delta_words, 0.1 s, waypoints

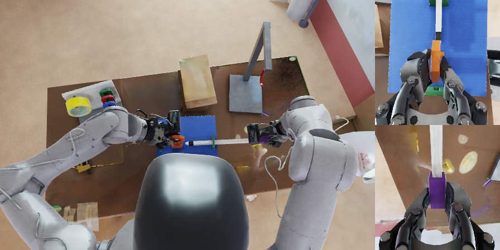R 312 1049 340, -23 97 -1, -5 0 100, 24. L -34 996 325, 71 70 6, 8 2 -100, 11. Camera 1224, 1 93 35, 100 -1 0

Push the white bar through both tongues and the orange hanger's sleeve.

R left 4 tipleft 1 close 24 L left 1 tipaway 0 close 11
